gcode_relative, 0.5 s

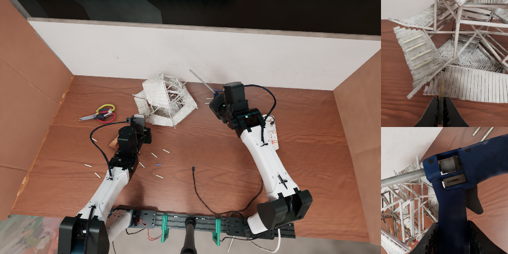R 454 -62 273, 61 34 -72, -40 -65 -65, 23. L 388 240 174, 88 -3 -48, -3 -100 1, 3. Camera 66 9 914, 40 3 -92, 7 -100 0

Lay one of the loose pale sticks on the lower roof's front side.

T1 G91 G1 X6.6 Y-1.4 Z-4.1 A-0.1 B1.2 C2.2 S0.0
T2 G91 G1 X9.7 Y-9.1 Z-14.9 A0.0 B1.9 C-1.3 S0.0
